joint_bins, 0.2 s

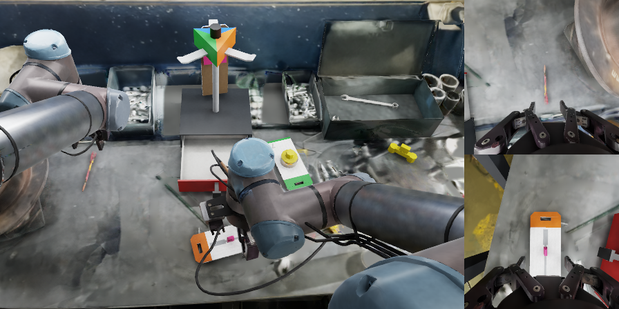R joints 106 -77 128 -140 -89 92, 380 -53 12, -2 1 -100, 97 26 -2, 87. L joints 79 -64 100 -125 -90 -5, 617 325 56, 0 0 -100, 9 100 0, 60. Camera 5 3 847, 59 -4 -81, -3 -100 3

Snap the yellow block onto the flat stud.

128 123 126 134 128 128 255 128 128 128 128 128 128 174
